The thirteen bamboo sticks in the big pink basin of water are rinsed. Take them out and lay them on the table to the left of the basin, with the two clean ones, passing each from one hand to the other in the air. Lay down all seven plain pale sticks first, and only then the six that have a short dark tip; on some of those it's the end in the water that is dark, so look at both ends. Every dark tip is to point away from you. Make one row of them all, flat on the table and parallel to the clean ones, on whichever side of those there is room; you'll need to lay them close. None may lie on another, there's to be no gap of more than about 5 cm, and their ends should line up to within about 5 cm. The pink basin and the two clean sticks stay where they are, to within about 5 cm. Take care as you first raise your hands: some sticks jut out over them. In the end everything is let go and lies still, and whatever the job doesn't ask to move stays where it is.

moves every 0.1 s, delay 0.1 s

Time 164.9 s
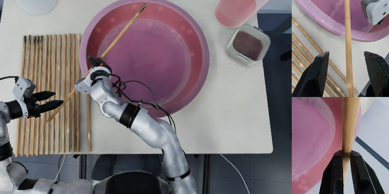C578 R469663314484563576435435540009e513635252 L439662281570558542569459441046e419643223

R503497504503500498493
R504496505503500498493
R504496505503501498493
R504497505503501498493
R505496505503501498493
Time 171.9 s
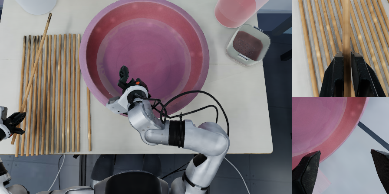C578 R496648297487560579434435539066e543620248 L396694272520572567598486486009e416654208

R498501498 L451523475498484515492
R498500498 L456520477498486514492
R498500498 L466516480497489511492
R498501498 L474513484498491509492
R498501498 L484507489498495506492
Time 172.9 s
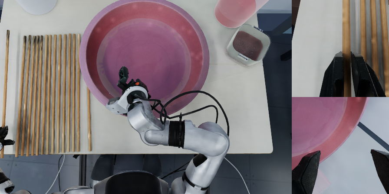C578 R495648297486560579434435538066e543620248 L376705261489574566599506511009e417660203

L499500497
L499500497
L498500498
L498500498
L498501497
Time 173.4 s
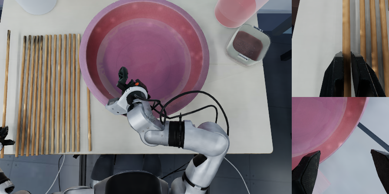C578 R495648296486561578434435538066e543620248 L376704261489574566599506510009e417660203

L498501496
L498501496
L498501497
L498500497
L498500497
L498501496
L498500497
L498500497
L498500497
L498500497
L498500497
L498500497
L498500497
L498500497
L501504497498501502492
L504508498498502503492
L506514499499502504492
L505518499499502503492
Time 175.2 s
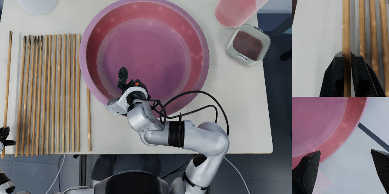C578 R495648296486561578434435539066e543620248 L377706260489575565599507510009e417660203

L503519498498502502492
L501517499
L499514497
L499511496
L498506497499500502514
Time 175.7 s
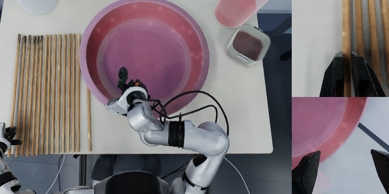C578 R495648296486561578434435539066e543620248 L379713261489575565599508507009e418664203

L498503498499500502511
L499502498499500501508
L500502497
L500502497
L500502497
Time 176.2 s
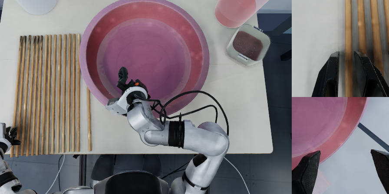C578 R495648296486561578434435539066e543620248 L378713261488575565599510507019e418664203

L499492497
L499481497
L493459495499500500540
L489443496501500500540
L481438493501500500534
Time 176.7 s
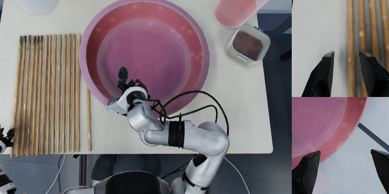C578 R495648296486561578434435539066e543620248 L377708259488576564599511507032e418660201

L477442490502499499514
L478458489501498499505
L482475489
L491491492
L494500492
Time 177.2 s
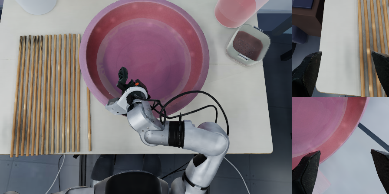C578 R495648296486561578434435539066e543620248 L369684257488574567599510507066e416648205

L498503494
L498502497
L498502497
L498502497
L498502496
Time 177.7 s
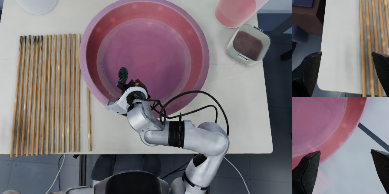C578 R495648296486561578434435539066e543620248 L369684256488574566599510507066e416648206

L499501497
L499501497
L499501497
L499501498
L498501497
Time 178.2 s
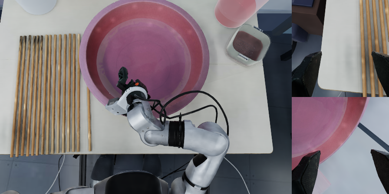C578 R495648296486561578434435539066e543620248 L369685256488575566599510507066e416648206

L498502497
L498502497
L499501497
L498501497
L499501497
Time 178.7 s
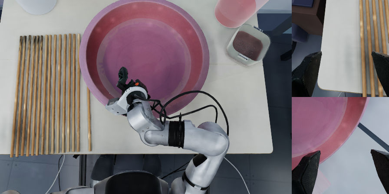C578 R495648296486561578434435539066e543620248 L368685256488575566599510507066e416648206

L499501498
L499502497
L499501498
L498501498
L499501498
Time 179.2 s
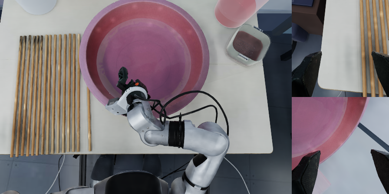C578 R495648296486561578434435539066e543620248 L369685256488575565599510507066e416648206

L498501497
L498502497
L498501498
L498501497
L499501497
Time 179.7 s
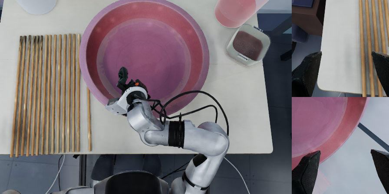C578 R495648296486561578434435539066e543620248 L369685256488574566599509507066e416648206

L499501497
L499501497
L498501498
L498501497
L498501497
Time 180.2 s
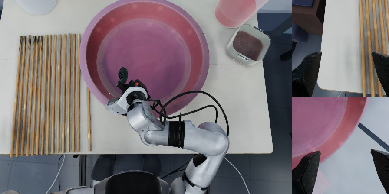C578 R495648296486561578434435539066e543620248 L369685256488574566599510507066e416648206

L498501497
L498501498
L498501497
L498501497
L499501497
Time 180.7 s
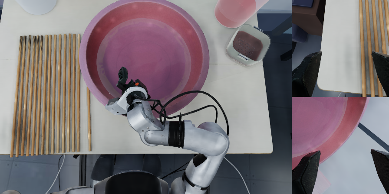C578 R495648296486561578434435539066e543620248 L369685256488574566599509507066e416648206

L499501497
L499501497
L498500498
L498501498
L498501497
L498502497
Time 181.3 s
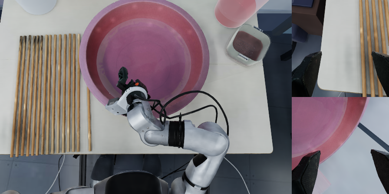C578 R495648296486561578434435539066e543620248 L369685256488574566599510507066e416648206

L499501497
L498501497
L499501497
L499501498
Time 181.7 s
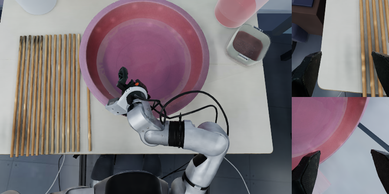C578 R495648296486561578434435539066e543620248 L369685256488575566599510507066e416648206

done
